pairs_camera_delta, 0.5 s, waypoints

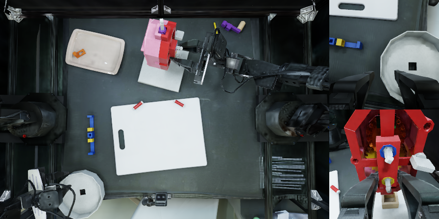R 31 -174 532, -96 -25 15, 26 -96 7, 28. L -346 250 607, 39 -3 92, 17 98 -4, 36. Camera 701, 1 -3 -100

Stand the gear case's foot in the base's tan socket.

R: position x=-3 y=-6 z=+7 rotation rx=+2.0 ry=-1.8 rz=-0.5 grip=-28 | L: position x=+0 y=+0 z=+0 rotation rx=+0.0 ry=+0.1 rz=+0.1 grip=+1
